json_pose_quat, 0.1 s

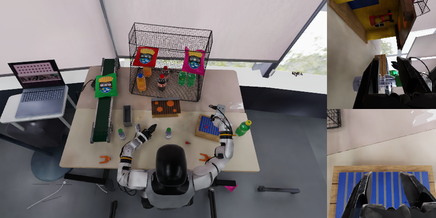R 399 -311 102, 55 -17 -82, -29 -96 1, 42. L 346 72 94, 74 -67 -6, -8 -17 98, 25. Camera -146 44 1126, 51 -2 -86, -1 -100 2
{"right": {"position": [0.399, -0.311, 0.102], "rotation": [0.049, 0.944, -0.136, 0.297], "gripper": 0.042}, "left": {"position": [0.346, 0.072, 0.094], "rotation": [0.602, 0.687, 0.236, 0.332], "gripper": 0.025}}

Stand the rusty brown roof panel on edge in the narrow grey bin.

{"right": {"gripper": 0.043}, "left": {"position": [0.371, 0.058, 0.128], "rotation": [0.632, 0.639, 0.297, 0.321], "gripper": 0.026}}
